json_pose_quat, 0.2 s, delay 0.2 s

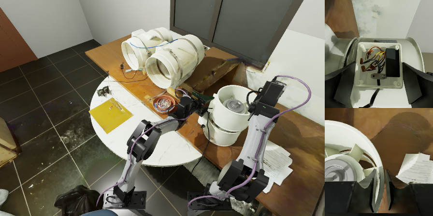R 342 -442 324, 64 -56 -52, -65 -76 2, 16. L 450 -245 243, 63 -78 -4, 4 -2 100, 81. Camera -125 6 889, 64 2 -77, 2 -100 -2
{"right": {"position": [0.342, -0.442, 0.324], "rotation": [0.177, 0.819, -0.299, 0.457], "gripper": 0.016}, "left": {"position": [0.450, -0.245, 0.243], "rotation": [0.656, 0.677, 0.245, 0.225], "gripper": 0.081}}

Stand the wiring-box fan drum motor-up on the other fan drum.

{"right": {"position": [0.339, -0.433, 0.310], "rotation": [0.167, 0.822, -0.309, 0.449], "gripper": 0.000}, "left": {"position": [0.451, -0.236, 0.239], "rotation": [0.667, 0.665, 0.243, 0.233], "gripper": 0.040}}
